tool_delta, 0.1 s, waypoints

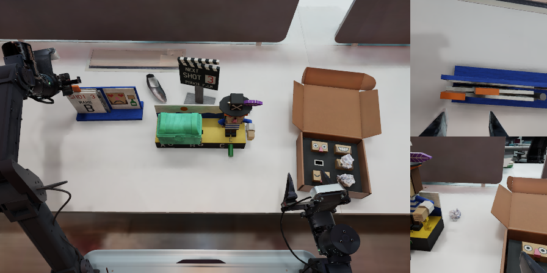R 276 706 247, -12 5 99, 99 2 12, 88. L -416 691 517, 2 84 55, 99 -11 13, 29. Camera 876, 1 89 46, 100 -1 0

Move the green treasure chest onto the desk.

R500500500 L475567505487480459554
